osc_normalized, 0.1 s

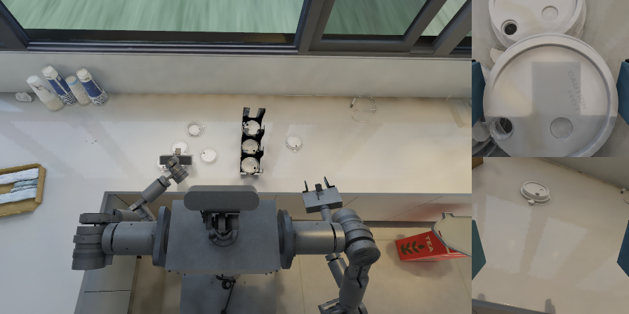R 308 -416 144, 92 -1 -39, 11 -96 28, 82. L 490 257 44, 53 6 -84, 2 -100 -6, 78. Camera -125 -20 1248, 46 -2 -89, -1 -100 1

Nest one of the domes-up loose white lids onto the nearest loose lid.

[0.000, 0.000, 0.000, 0.000, 0.000, 0.000, -1.00, 0.000, 0.002, 0.016, -0.005, -0.007, -0.001, -0.66]
